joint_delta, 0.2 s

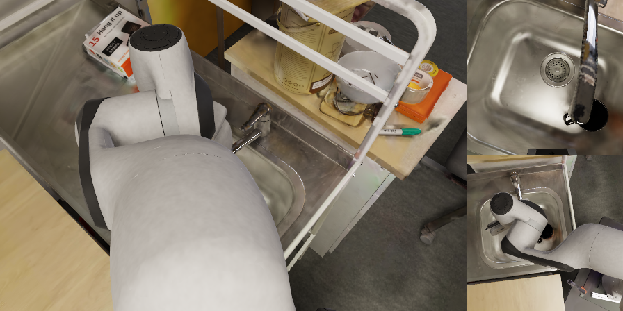R joints -4 4 1 -122 0 126 79, 551 -22 220, 0 0 -100, -59 -80 0, 0. Camera 156 -14 837, 49 -14 -86, -28 -96 -1

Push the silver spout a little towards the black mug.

R499510499502499509498500
